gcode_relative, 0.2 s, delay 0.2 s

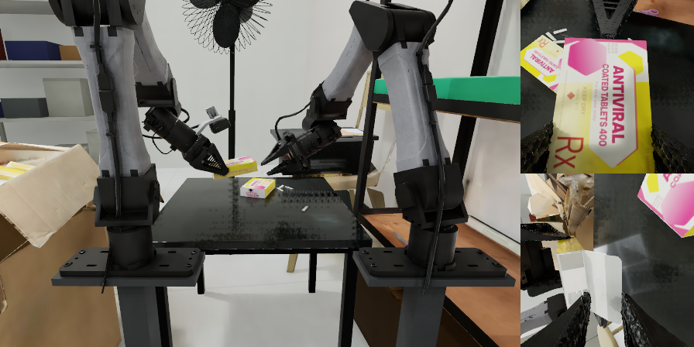R 311 14 100, -17 86 -47, 8 -47 -88, 29. L 280 129 108, 22 -71 -67, -95 -31 2, 71. Camera -423 26 280, 97 1 -26, 1 -100 -1

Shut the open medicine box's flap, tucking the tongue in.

T1 G91 G1 X-1.2 Y-1.8 Z-1.4 A-4.8 B-1.0 C1.6 S17.9
T2 G91 G1 X1.5 Y-0.7 Z0.7 A0.0 B0.0 C0.0 S65.9
